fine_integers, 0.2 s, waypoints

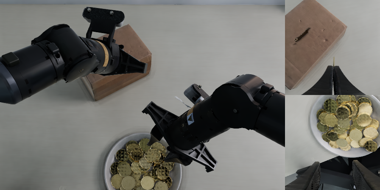R 141 -43 171, -7 42 -91, -59 -75 -30, 41. L 330 57 209, 54 -22 -81, -29 -96 7, 0. Camera 4 -8 663, 47 2 -88, 3 -100 0
14087,-4318,17134,-26131,8272,2774,4051,32959,5666,20915,28241,-3795,8835,28

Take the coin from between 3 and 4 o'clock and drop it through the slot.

13280,-3469,14754,-28025,6721,1928,4046,36196,6913,19798,28768,-6616,7372,0
